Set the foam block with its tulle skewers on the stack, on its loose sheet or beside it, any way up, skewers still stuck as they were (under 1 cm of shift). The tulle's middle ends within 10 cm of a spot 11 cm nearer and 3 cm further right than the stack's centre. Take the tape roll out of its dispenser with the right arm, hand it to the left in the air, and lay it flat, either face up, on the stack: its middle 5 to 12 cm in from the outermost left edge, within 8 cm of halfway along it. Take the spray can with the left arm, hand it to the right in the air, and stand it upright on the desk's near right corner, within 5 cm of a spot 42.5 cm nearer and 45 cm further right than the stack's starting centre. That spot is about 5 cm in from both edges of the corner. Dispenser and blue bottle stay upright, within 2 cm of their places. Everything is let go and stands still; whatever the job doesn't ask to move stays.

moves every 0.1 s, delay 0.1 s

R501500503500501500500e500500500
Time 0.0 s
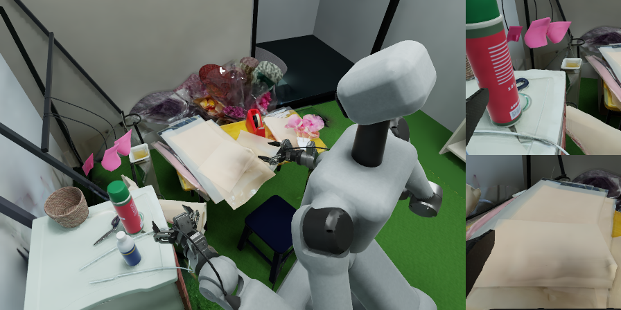C547 R534729480417525550551499586101e673708396 L446692376441526577580505560100e565704271

R504500511499504501500e499501501
R509500521497508501500e497503503
R514501530496512501500e496504504
R519501537496515501500e495506506
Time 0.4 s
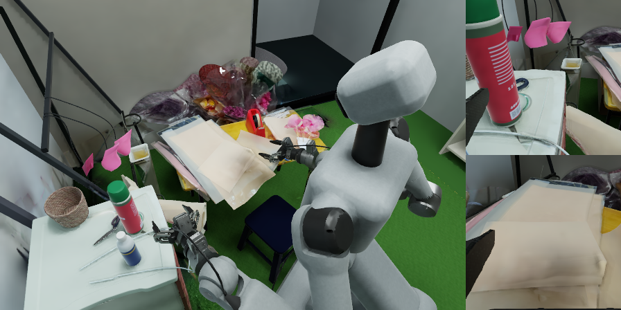C547 R537729488423526558561503579101e672709397 L446692376441526577580505560100e565704271

R524504541494518500500e494507507
R529508542493520500500e493507508
R533510541493520500500e493508509
R538515538491521498500e492508510
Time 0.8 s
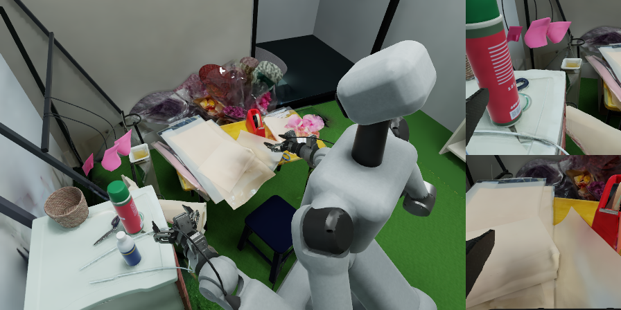C547 R547732503439532573578509561101e670711399 L446692376441526577580505560100e565704271

R541517535490522497500e491508511
R541518528490521497500e491508511
R542520522490520496500e491508510
R542521516489518495500e491507510
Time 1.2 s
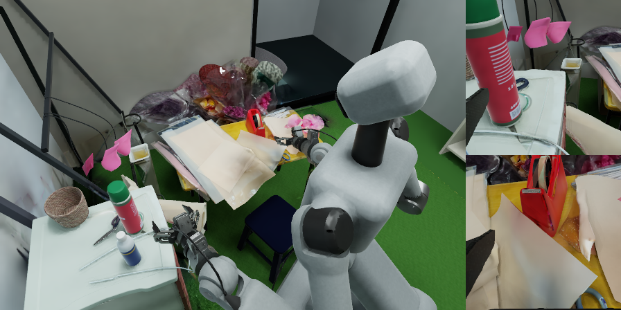C547 R565740516467546582594512531101e667714403 L446692376441526577580505560100e565704271

R540520510489517495500e491507510
R538518506490515494500e492506510
R533516501491513494500e492506509
R529512499492511494500e492505509
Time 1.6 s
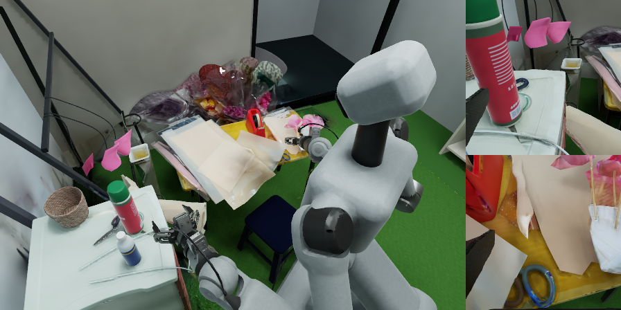C547 R581749519491561578600507506101e663717407 L446692376441526577580505560100e565704271

R524510497492509495500e493505508
R519507498494507496500e494504507
R514504498496505497500e496503505
R508503499498503498500e498502503
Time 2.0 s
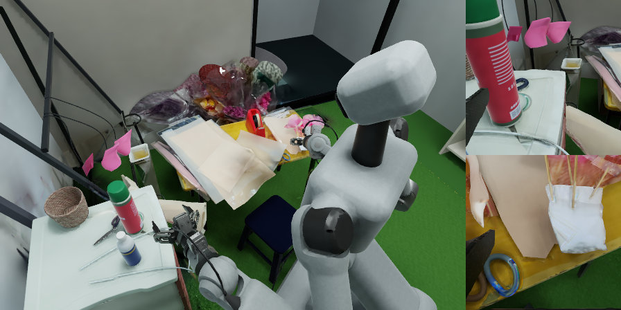C547 R591753518505570572600500493101e661719409 L446692376441526577580505560100e565704271

R503500500e499501502
hold
hold
hold
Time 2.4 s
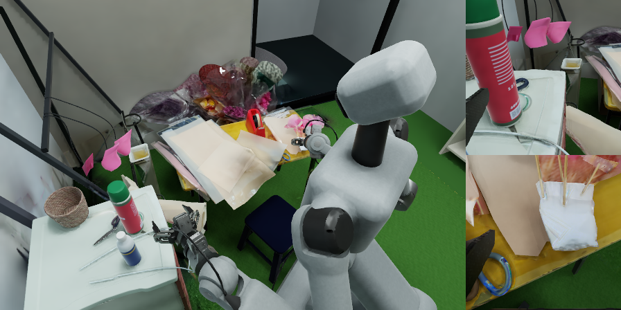C547 R592754517507570571600498491101e661719410 L446692376441526577580505560100e565704271

hold
R504508505500501500491
R509516509500502500491
R514523514499503499493e511494517
R515526517499504499500e512494520
R512527521
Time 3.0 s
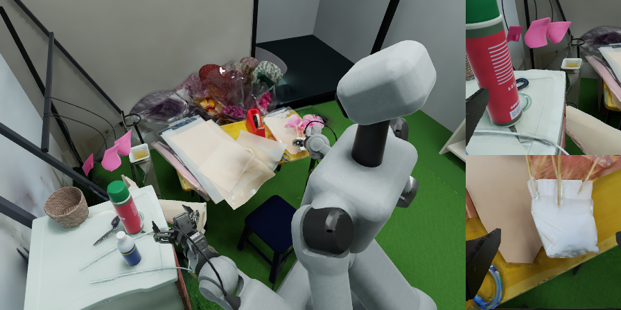C547 R595760522509570570599499488093e663718413 L446692376441526577580505560100e565704271

R507528522
R506521519
R505514513
R502508508500500499460
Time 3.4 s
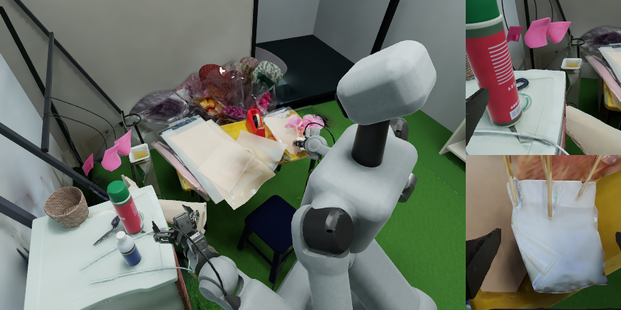C547 R598769529510571570599498487093e663717418 L446692376441526577580505560100e565704271

R502505506501500500460
R501503504501500500460
R501502501500500499460e502498504
R501501500500500500460
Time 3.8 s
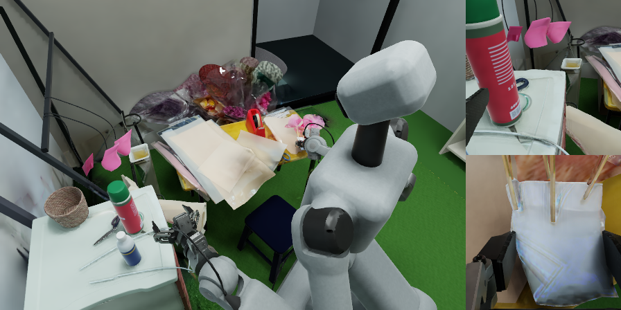C547 R598771531510570570599498487063e663717420 L446692376441526577580505560100e565704271

R501501500500500500460
R500491499
R500481499
R490463498500496501490
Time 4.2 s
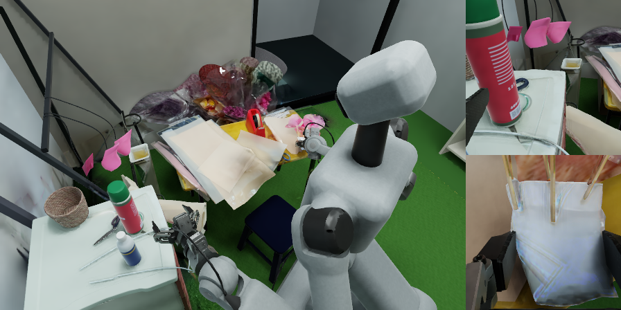C547 R598768531511571570599497487063e664716421 L446692376441526577580505560100e565704271

R483451495500492501490
R474447493502489501490e515488520
R468451489502487501490e517484528
R466454486501485500490
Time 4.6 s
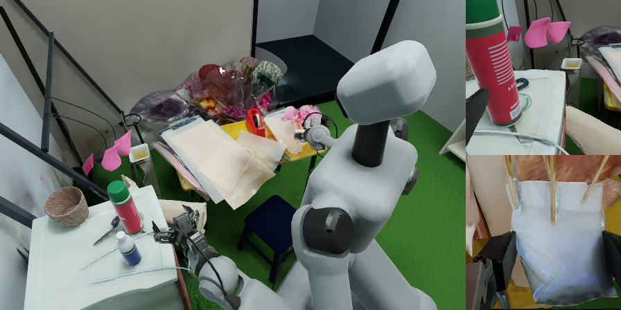C547 R589749527500571571600498502063e667713427 L446692376441526577580505560100e565704271

R466455486501485500490
R479471494501491501490e508488522
R493488500e508490515
hold
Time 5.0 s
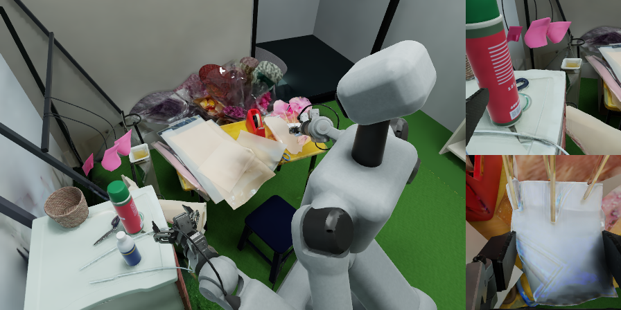C547 R580738524490571570599498515063e670710434 L446692376441526577580505560100e565704271

hold
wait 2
R487499494500497500490
R474499489500493500490
R468498487501490500490e504486528
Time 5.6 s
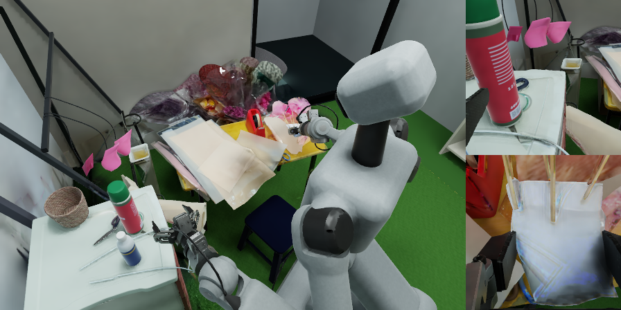C547 R576739521487571569598498520063e670708438 L446692376441526577580505560100e565704271

R468499487501490500490e506481535
R469500487500490499490
R468500486500490500490
R468499487500491500490e494489527
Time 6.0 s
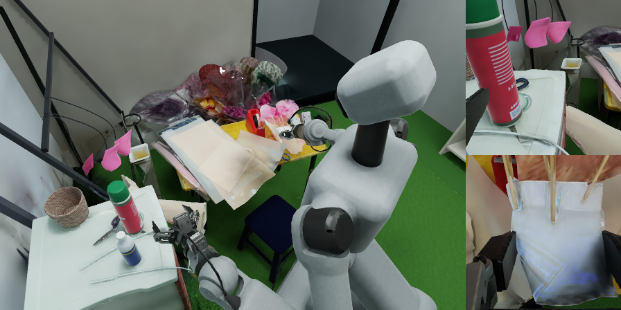C547 R563738516478570567594498533063e670704448 L446692376441526577580505560100e565704271

R469500487500491500490e494486532
R469499489501491500490
R469500487500491500490
R469500488500491500490e488493522
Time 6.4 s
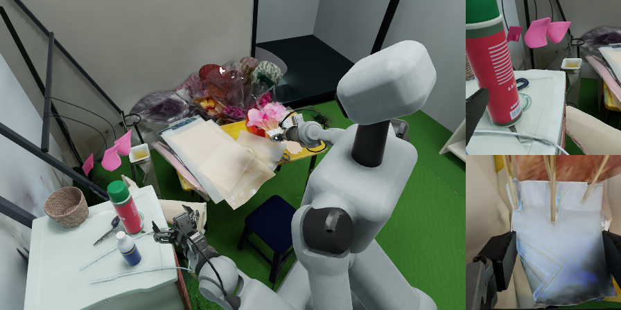C547 R551738510469570564589498545063e666701457 L446692376441526577580505560100e565704271

R469500487500491500490e488490526
R470499489501490500490
R469500488500490500490
R470502489500492500490
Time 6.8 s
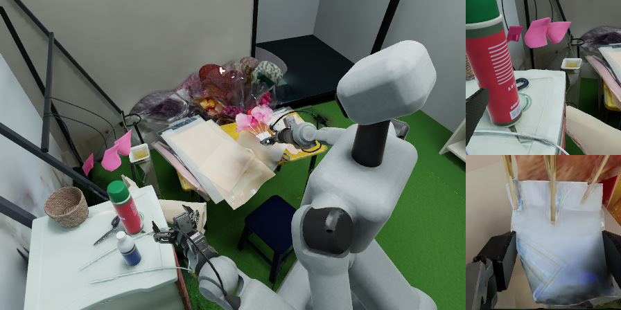C547 R540738505461570560583498556063e661700463 L446692376441526577580505560100e565704271

R468503488500492500490e481496519
R470508487500493500490e481493522
R472510491501493500490
R474518490500495500490
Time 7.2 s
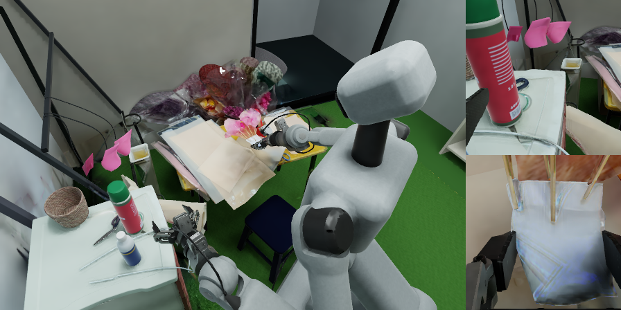C547 R527740500455570555576498565063e653700469 L446692376441526577580505560100e565704271

R476522491500497500490
R480526491e482504506
R483528493e483502507
R484529494
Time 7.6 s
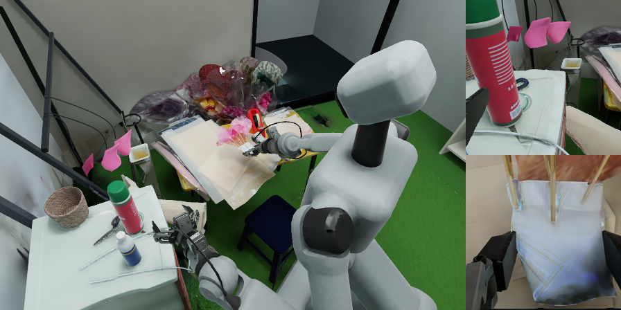C547 R518749496452570553574499568063e646704469 L446692376441526577580505560100e565704271

R484530493
R486531494
R489532496
R494526498
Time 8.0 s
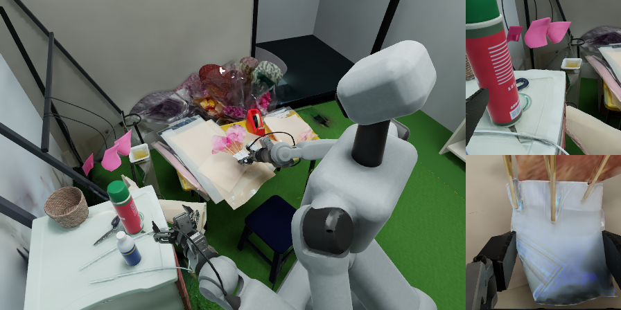C547 R512762493452570553573499568063e641708467 L446692376441526577580505560100e565704271

R498520500
R500512501500500499528
R500508500500499499528
R499503499500499500524
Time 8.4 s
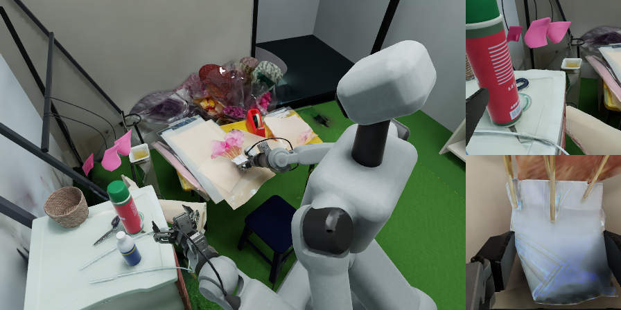C547 R511768493452570553573498568082e639709466 L446692376441526577580505560100e565704271

R500502500500500500508
hold
hold
R505493495
R510486490
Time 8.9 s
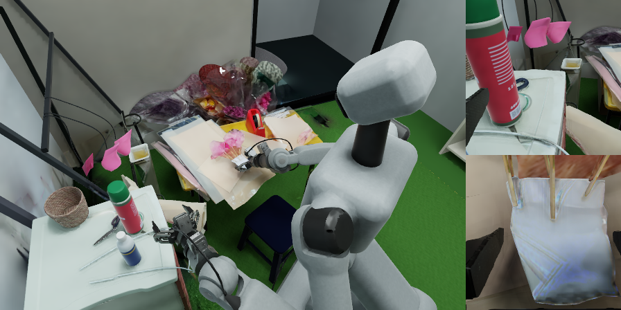C547 R511768493452570553573498568089e640709466 L446692376441526577580505560100e565704271

R518469490
R525457492
R526450504501502501466
R525451512500503501466
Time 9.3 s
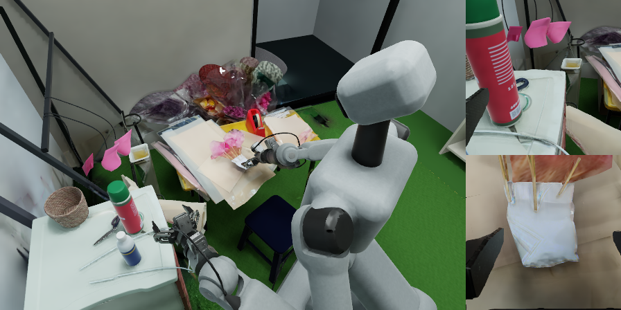C547 R520756490454571553574498567085e646705468 L446692376441526577580505560100e565704271

R526456524500508501475
R527460532501512501492
R527464534501513501500e507484511
R528464537501514501500e505484512
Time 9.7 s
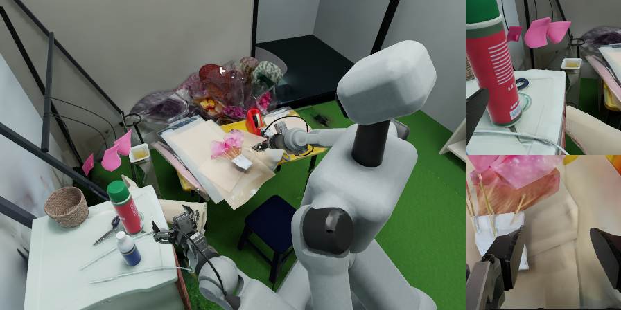C547 R532739500461571559582498557056e652698471 L446692376441526577580505560100e565704271

R515476523501508501500
R502490507
hold
hold
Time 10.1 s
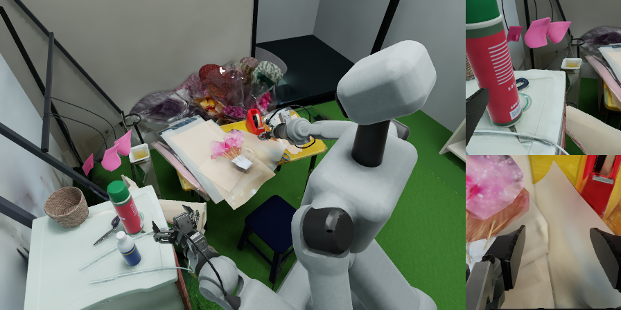C547 R537732508466570563587498549056e653695474 L446692376441526577580505560100e565704271

hold
R499501507500501499500e497501501
R497506525500503499500e492502503
R495512549500506498500e486502506
R496515568499508497500e480502509
R499515577497509498500e477501511
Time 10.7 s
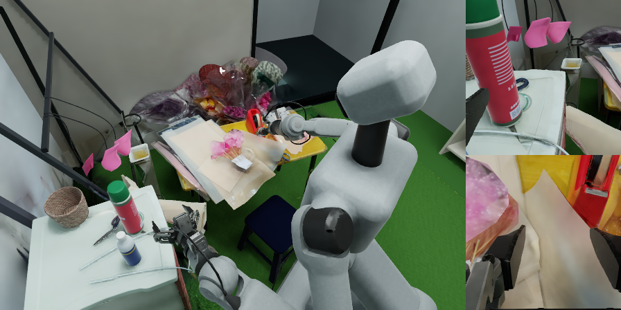C547 R535736524472571564590496544056e649695476 L446692376441526577580505560100e565704271

R503514578496510499500e477499511
R506512570496510499500e478498510
R507509555496508500500e481498509
R505506534497506500500e488499505
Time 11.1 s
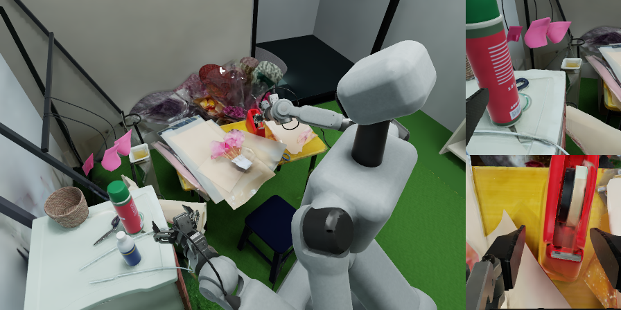C547 R535740548479575563594497534056e642695479 L446692376441526577580505560100e565704271

R503503514498503500500e494500502
R499502502
hold
hold
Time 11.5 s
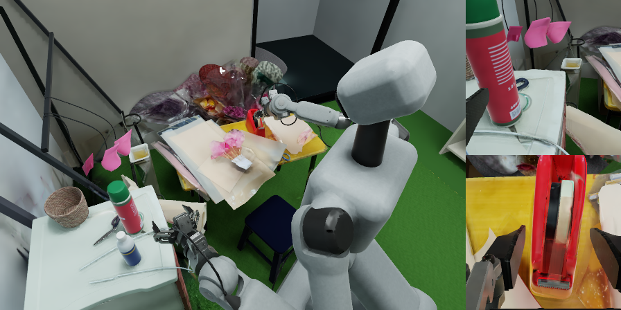C547 R536742554481576562595498531056e638695480 L446692376441526577580505560100e565704271

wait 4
R499508506500502500500
R498516512500505500500
R499521514500507499500
R499521514500506499500e486498506
R499521515500506500500e487495507
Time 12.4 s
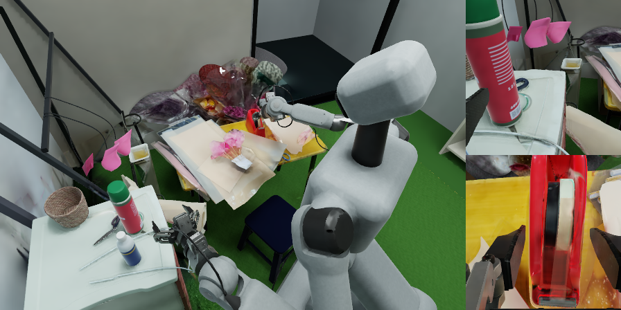C547 R535748558485576563597498524056e634697480 L446692376441526577580505560100e565704271

R501520517501506499500
R501517514501504499500
R499515509
R501509508500501500460
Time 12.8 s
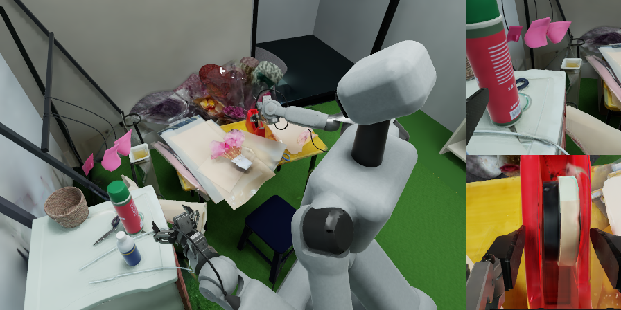C547 R534756564490576564598498518056e629697481 L446692376441526577580505560100e565704271

R500506505500501500460
R500502503500500500460
R500501501500500500474e501496503
R501501501500500500478
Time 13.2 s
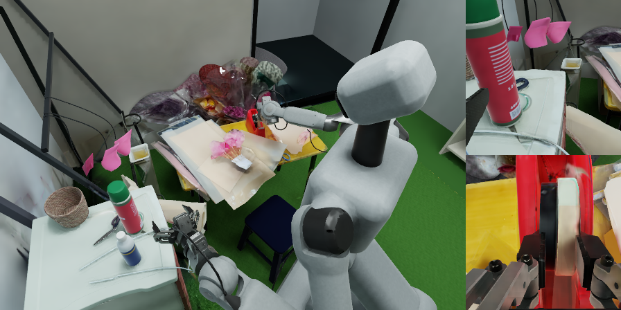C547 R534757565490576564598498518023e628697481 L446692376441526577580505560100e565704271

R501501500500500499478
R501490500500500500478
R501480500
R500463502
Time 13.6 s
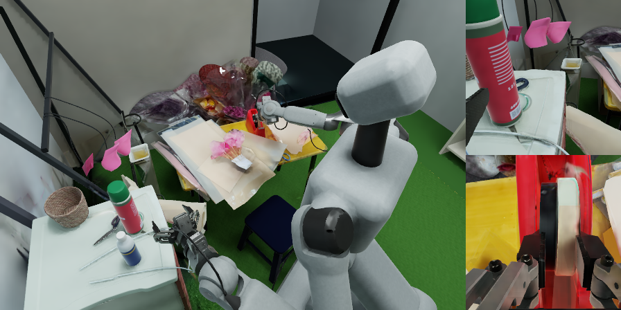C547 R534756565490577563598498518023e628696482 L446692376441526577580505560100e565704271

R499451502
R495446500501499502490
R492447496500497503490e506476515
R487452487499494504490e510473515
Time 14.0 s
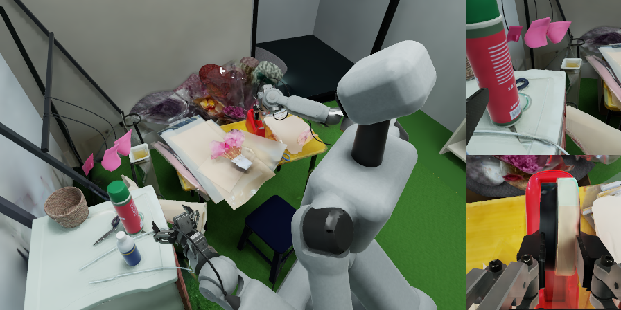C547 R534739564489578562598499519023e630691485 L446692376441526577580505560100e565704271

R483454483499493505490
R478459476497491507490
R478459476497491508490e511478509
R489473488499495505490e509481508
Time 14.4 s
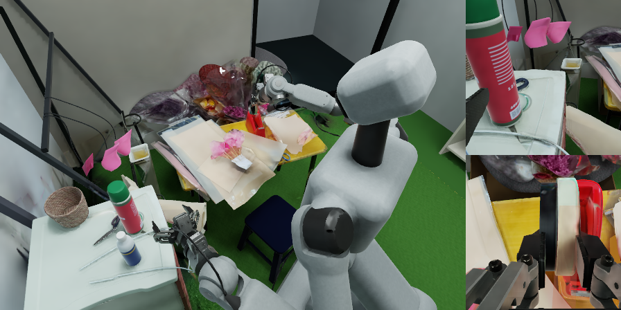C547 R525720554473579555595511531023e633684489 L446692376441526577580505560100e565704271

R498489498
hold
hold
hold
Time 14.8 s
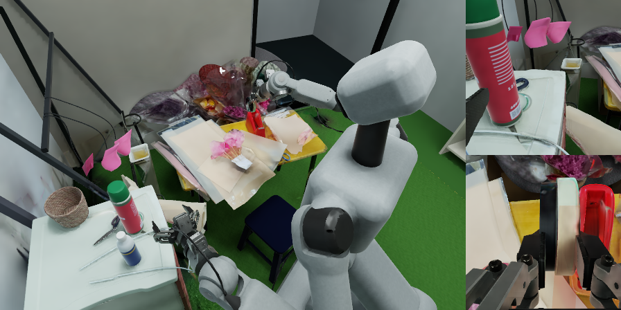C547 R525718554472578555594511532023e635680491 L446692376441526577580505560100e566703271

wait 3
R494499492499497502490 L508500507
R487498484497494505490 L515500513
R484497480496493506490 L523501521e505489491
R485496481496492506490e512487503 L525501525500502500500e501486486
R484496480496492507490e513484503 L526503531500505500500
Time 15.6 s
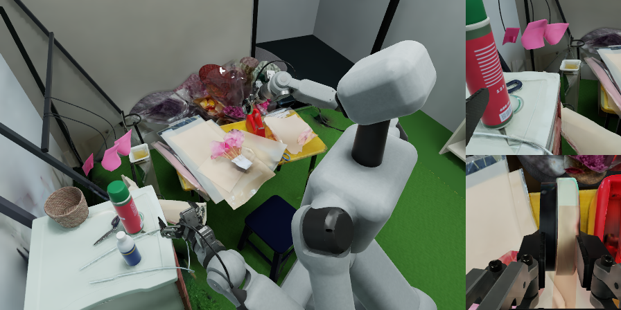C547 R519717547461579548590520539023e637679491 L452692381440525576579505561100e567702270

R486495482497493506490 L522503532500506500500
R484497479497492506490 L515503534501508501500e473494491
R485497479497491506490 L511503536501509501500e463493489
R486497480496492506490 L507508535500510500500
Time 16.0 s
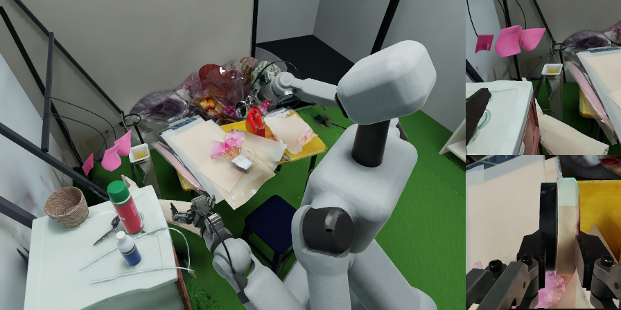C547 R512715537447576538581532549023e641675491 L460693396448524582585506552100e558700267

R485497480496492507490e507491501 L504506535501510501500
R485497480496492507490e507490502 L502507534501510501500
R486498482496493506490 L503507535501510501500e455496503
R484497480496492506490 L502506535501510501500e454495504
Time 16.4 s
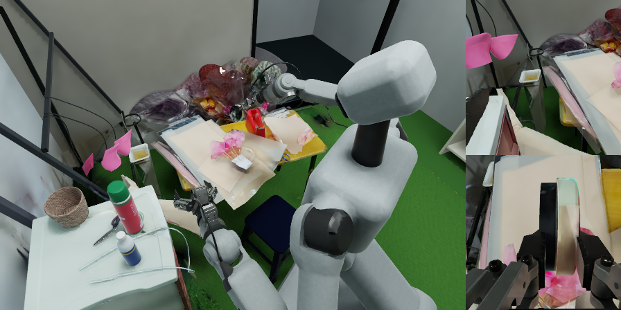C547 R506714530437572528572542555023e644673491 L461695409459523588591506541100e545701268

R485498480496492506490 L502508534500511501500
R485498481496492506490e501495502 L502508534500511501500
R484498481496492506490e500493503 L501507534501510501500
R486498483497493506490 L501506535501510501500
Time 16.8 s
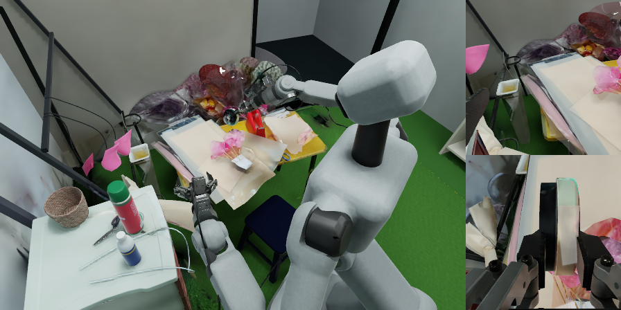C547 R499712520426566513559553561023e644673491 L463698424475521594597507524100e527701273

R485498482497493506490 L501507535500510501500
R485499480496492506490 L501506534501510501500
R484499479496492506490 L501506534501509501500
R484499481496493506490e494497503 L500507535501509501500
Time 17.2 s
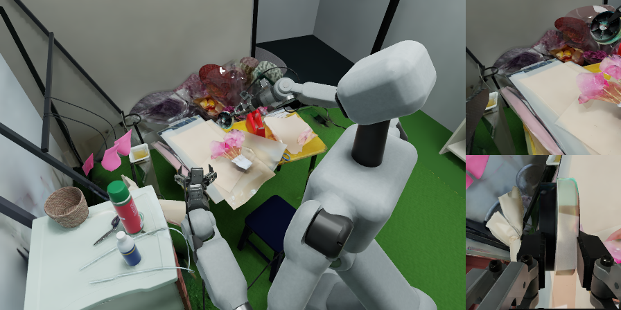C547 R493710512420559501546561564023e643673492 L465701438488520597599508510100e515704283

R484499480496492506490e492495504 L501505535501510501500
R485499482496492506490 L500506535501510501500
R484498483496492506490 L501506535501510501500
R483499480496492506490 L501507535500509501500
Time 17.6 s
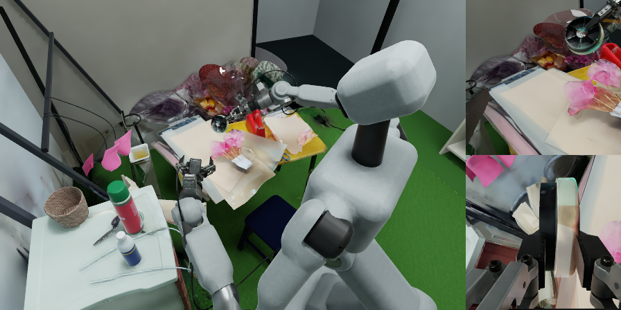C547 R487710504415552489534568565023e640673492 L466702451501518598599510497100e507706295

R484499481496493506490e488499504 L500506535501509501500
R485499482496493505490e488496505 L501505532501509501500
R488499486497494504490 L499506527500507501500
R489499489498495504490 L499504522500506501500
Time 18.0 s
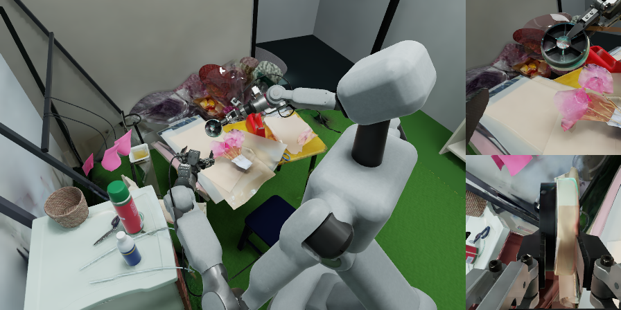C547 R480708495413543476520575563023e635674493 L468705465515518597598512483100e499707309

R494501494499498502490 L499502512500503500500
R495500495499498502490e495492504 L499502510500502500500
R494499493499497502490e494489505 L501502511500503500500
R495500496499498501490 L501502512501504500500
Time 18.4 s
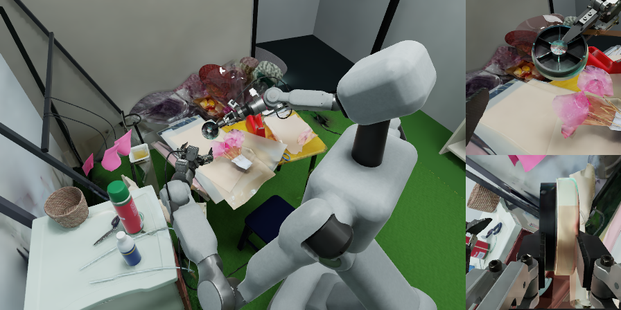C547 R478708492413539471514577563023e633674494 L468706470520518596597512478100e496707316

R496499497499499501490 L500502509
R495499495499498502490 L499503508500502501500
R495499495499498502490e494493503 L501501508
R495500496499498501490e494491504 L500501509500502500500
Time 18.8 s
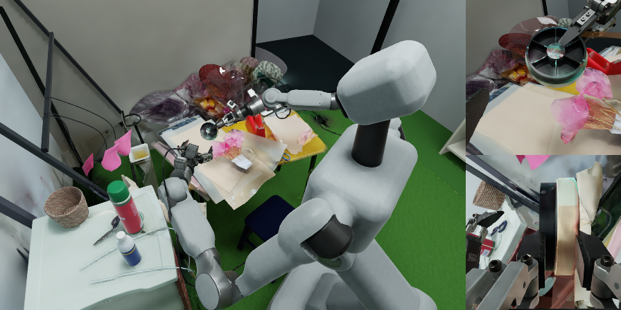C547 R476708490412537469511578561023e631673495 L468706473523517596596513475100e495707320

R497500497 L501502508
R498500500 L500501505
R498500498
R498499499
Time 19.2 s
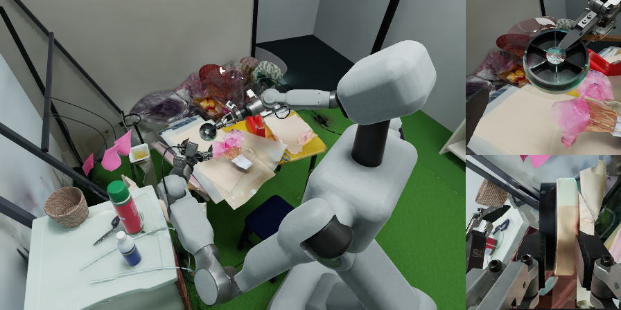C547 R476708490413536468510578561023e630671495 L468707475524517596596513474100e494706322

hold
hold
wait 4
L504503513500501500500
L509505526
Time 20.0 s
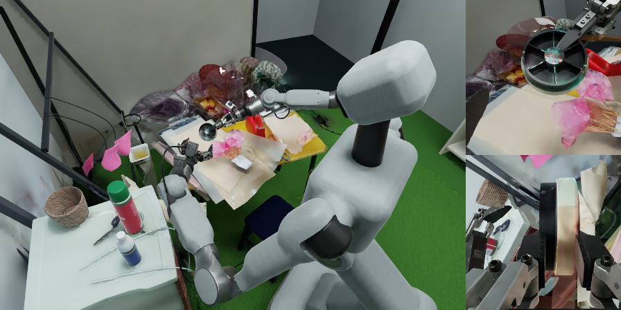C547 R475708490413536468510578561023e630671495 L468707477524517596596513474100e494706324

L508503519
L505502515
L503503517
L508503520500501500500
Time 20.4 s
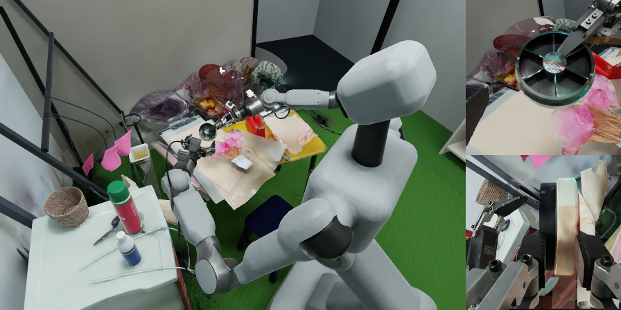C547 R475708490413536468510578561023e630671495 L471708484525517595595513473100e494707330

L504502511
L501502508
L502502509
L504502510
